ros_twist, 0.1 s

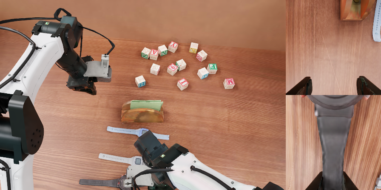R 185 -59 30, -1 9 -100, 100 9 0, 18. L 442 169 132, 1 -33 -94, -100 -8 1, 44. Camera 40 -17 805, 50 3 -87, 10 -99 2

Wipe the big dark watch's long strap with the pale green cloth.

right_twist: {linear: {x: 0.001, y: -0.004, z: 0.006}, angular: {x: 0.00, y: 0.00, z: 0.00}}
right_gripper: {position: 0.000}
left_twist: {linear: {x: 0.001, y: 0.006, z: -0.007}, angular: {x: 0.00, y: 0.00, z: 0.00}}
left_gripper: {position: 0.043}
